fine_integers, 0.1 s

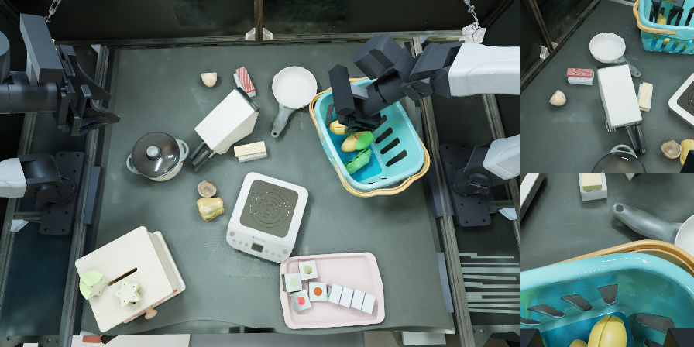R 133 -203 76, -5 52 -85, 100 6 -2, 26. L 96 272 252, 35 -72 -60, -90 -43 0, 47. Camera -184 0 768, 28 1 -96, -2 -100 -1
13263,-20328,7595,-18429,-19541,-5028,2613,9606,27235,25231,20775,-13067,10346,4697

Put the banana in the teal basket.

13491,-20031,6720,-18221,-19554,-5304,1555,9606,27235,25228,20784,-13085,10337,4687
